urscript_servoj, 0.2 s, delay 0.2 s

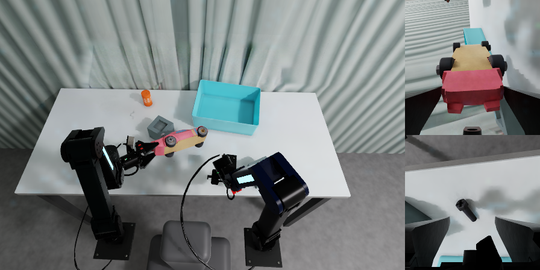R joints 32 97 27 1 15 34, 256 -147 53, 42 -4 -90, 9 100 0, 65. L joints 12 122 21 81 63 -63, 332 161 143, 59 -79 -15, 4 21 -98, 91. Camera -142 -32 1003, 54 0 -84, 4 -100 2
servoj([0.5553, 1.6889, 0.4702, 0.0135, 0.2580, 0.5932]) # right
rq_move(83) # right
servoj([0.2025, 2.1217, 0.3636, 1.4100, 1.1062, -1.0969]) # left
rq_move(16) # left

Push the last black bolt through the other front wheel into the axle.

servoj([0.3810, 1.7044, 0.2261, 0.5399, 0.0648, 0.1358]) # right
rq_move(80) # right
rq_move(116) # left
